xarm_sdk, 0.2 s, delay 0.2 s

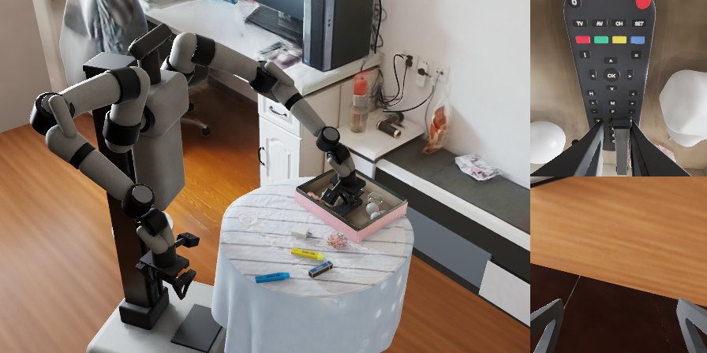R 247 -453 179, -1 0 -100, 98 -22 -1, 89. L 542 235 41, 9 20 -98, -91 41 0, 22. Camera 846 -1387 1249, -29 77 -56, 94 35 0
right.set_servo_cartesian([247.4, -452.7, 179.2, -179.3, 0.2, 77.3])
right.set_gripper_position(843)
left.set_servo_cartesian([542.2, 234.8, 41.3, 179.8, 12.8, -114.4])
left.set_gripper_position(204)

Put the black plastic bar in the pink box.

right.set_servo_cartesian([247.4, -452.9, 179.2, -179.2, 0.3, 77.3])
left.set_servo_cartesian([540.4, 229.0, 57.0, 179.9, 12.6, -115.0])
left.set_gripper_position(205)
